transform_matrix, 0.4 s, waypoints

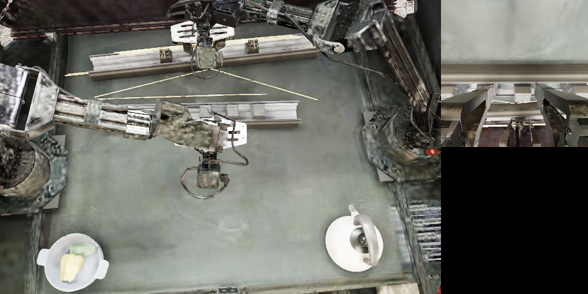R 290 14 60, 6 2 -100, 5 -100 -2, 52. L 52 9 82, 45 -2 -89, 6 100 0, 52. Camera -283 11 831, 36 -2 -93, -8 -100 0
right matrix: 0.997 0.051 0.060 0.290 0.050 -0.998 0.024 0.014 0.061 -0.021 -0.998 0.060; gripper: 0.052
left matrix: -0.891 0.056 0.451 0.052 0.052 0.998 -0.021 0.009 -0.452 0.005 -0.892 0.082; gripper: 0.052

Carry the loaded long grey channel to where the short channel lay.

right matrix: 0.998 0.043 0.043 0.288 0.043 -0.999 -0.002 0.011 0.043 0.004 -0.999 0.044; gripper: 0.053
left matrix: -0.891 0.056 0.451 0.052 0.052 0.998 -0.021 0.009 -0.452 0.004 -0.892 0.082; gripper: 0.053
